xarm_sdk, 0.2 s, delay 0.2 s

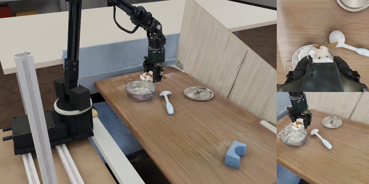R 277 109 71, 1 0 -100, 11 -99 0, 40. Camera -90 -612 448, 35 81 -47, 91 -40 0
arm.set_servo_cartesian([277.4, 109.3, 71.2, -179.8, -0.6, 6.0])
arm.set_gripper_position(666)

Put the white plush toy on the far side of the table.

arm.set_servo_cartesian([345.3, 22.8, 71.0, -180.1, -0.1, 4.5])
arm.set_gripper_position(561)
